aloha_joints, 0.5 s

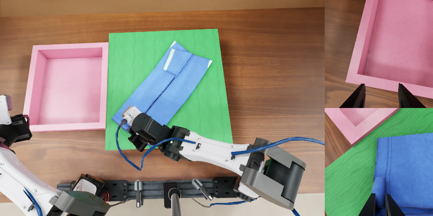R joints 62 94 49 2 -2 15, 197 132 97, 31 65 -69, 78 -59 -21, 12. L joints 58 67 60 -54 27 39, 212 443 211, 62 12 -77, 19 -98 0, 32. Camera 18 18 885, 31 0 -95, -3 -100 -1
[1.011, 1.162, 1.052, -0.941, 0.470, 0.686, 0.35, 1.089, 1.636, 0.850, 0.032, -0.034, 0.269, 0.13]

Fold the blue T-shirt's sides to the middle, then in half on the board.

[1.011, 1.162, 1.052, -0.941, 0.470, 0.686, 0.35, 1.095, 1.724, 1.049, -0.090, 0.045, 0.431, 0.00]
